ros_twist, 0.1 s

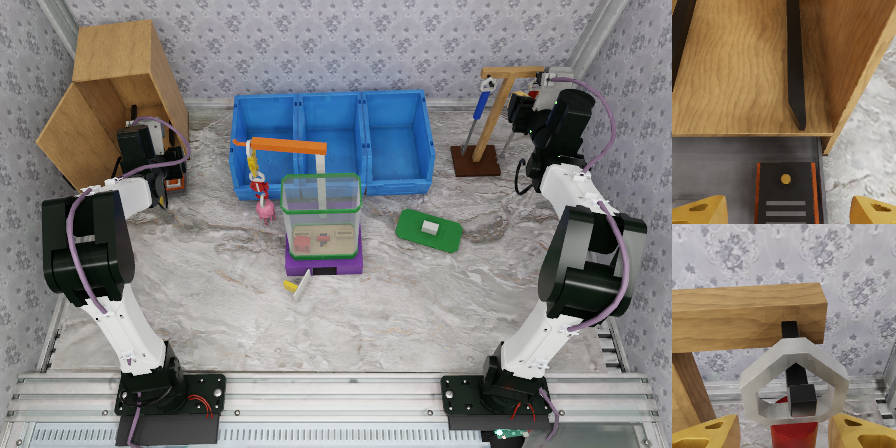R 535 -397 247, 97 -3 -24, -3 -100 -1, 35. L 502 387 96, 79 13 -59, 17 -99 0, 48. Camera -153 -5 943, 49 0 -87, 0 -100 0

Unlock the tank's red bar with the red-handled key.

right_twist: {linear: {x: 0.000, y: 0.000, z: 0.000}, angular: {x: 0.00, y: 0.00, z: 0.00}}
right_gripper: {position: 0.036}
left_twist: {linear: {x: 0.000, y: 0.000, z: 0.000}, angular: {x: 0.00, y: 0.00, z: 0.00}}
left_gripper: {position: 0.048}
